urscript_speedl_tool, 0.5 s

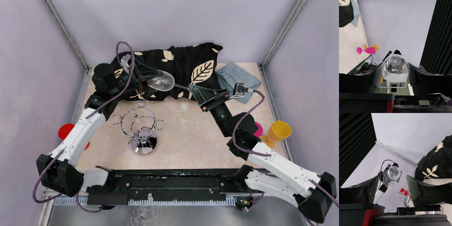R 71 538 404, -46 -35 82, 17 87 47, 88. L -54 543 454, 91 0 42, 0 -100 0, 69. Camera 959, -3 87 50, 100 3 0

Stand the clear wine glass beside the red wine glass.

speedl(in_tool([-0.042, -0.008, -0.019, 0.00, -0.24, -0.41]), a=5) # right
rq_move(58) # right
speedl(in_tool([0.143, -0.036, -0.144, 0.23, 0.63, 0.41]), a=5) # left
rq_move(116) # left
